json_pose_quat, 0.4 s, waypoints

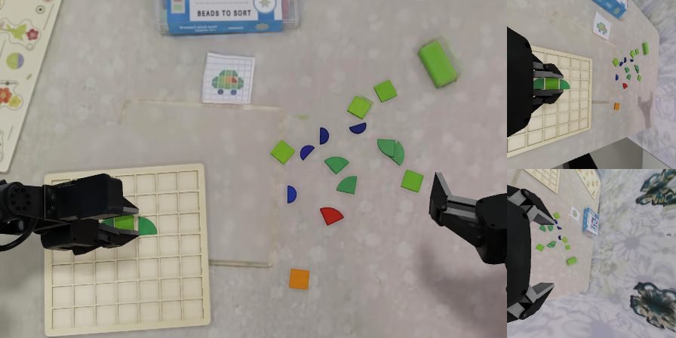R 358 -222 225, 80 14 -58, 17 -99 -1, 107. L 320 207 37, 4 -58 -82, -100 -8 0, 24. Camera 154 34 1085, 22 0 -97, 1 -100 0
{"right": {"position": [0.358, -0.222, 0.225], "rotation": [0.043, -0.886, -0.073, -0.456], "gripper": 0.107}, "left": {"position": [0.320, 0.207, 0.037], "rotation": [0.206, 0.700, -0.646, 0.222], "gripper": 0.024}}

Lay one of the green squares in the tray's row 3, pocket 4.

{"left": {"position": [0.320, 0.207, 0.028], "gripper": 0.013}}
